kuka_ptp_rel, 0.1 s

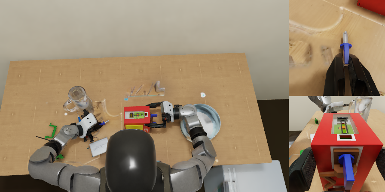R joints -33 -34 27 33 37 -17 78, 261 -47 117, 1 99 -12, 100 -2 -3, 72. L joints -35 68 -70 17 -50 -14 -30, 263 154 17, 38 -66 -65, -87 -50 1, 6. Camera -42 -15 1046, 39 -3 -92, -4 -100 1

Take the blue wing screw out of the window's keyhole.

R: GRIP(31.8)
L: PTP_REL {A1 -0.06, A2 0.20, A3 -0.05, A4 -0.27, A5 -0.01, A6 0.10, A7 0.11}
L: GRIP(0.0)
